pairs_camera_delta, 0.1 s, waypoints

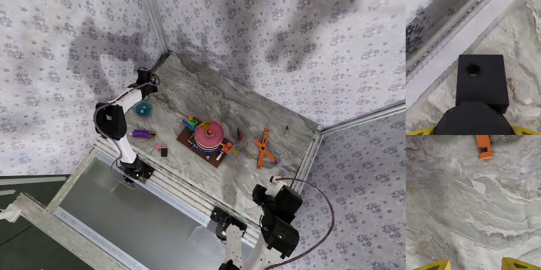R 254 235 653, 17 -12 98, 88 45 -10, 27. L -338 -311 993, -14 -38 91, 97 -22 6, 38. Camera 942, 0 -23 -97

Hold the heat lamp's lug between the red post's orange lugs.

R: position x=+0 y=+1 z=+0 rotation rx=+0.4 ry=+0.3 rz=+0.0 grip=+1 | L: position x=+0 y=-7 z=-24 rotation rx=+2.0 ry=+0.0 rz=-0.1 grip=-38
